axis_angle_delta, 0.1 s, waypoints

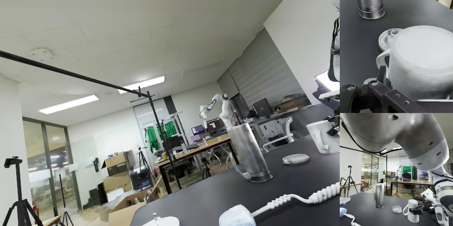R 655 -200 75, 29 86 -41, 95 -33 -2, 89. Camera 21 411 263, 98 -3 21, 5 -94 -34

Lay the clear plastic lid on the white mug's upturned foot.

position: -0.3 -0.7 0.5; rotation: -0.05 -0.19 0.98 0.7
